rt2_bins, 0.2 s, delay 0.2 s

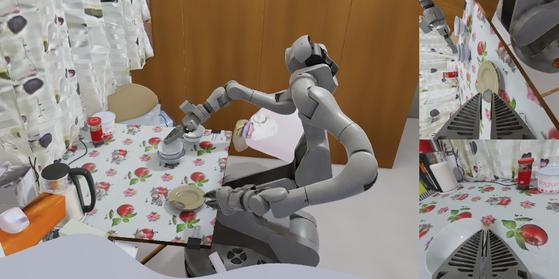R 579 -107 71, 72 45 -52, 41 -89 -20, 7. L 326 305 100, 65 -54 -54, -41 35 -84, 20. Camera 147 1563 1251, 11 -82 -56, -99 -13 0

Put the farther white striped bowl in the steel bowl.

0 128 128 127 128 128 128 255 128 128 128 128 128 128 209
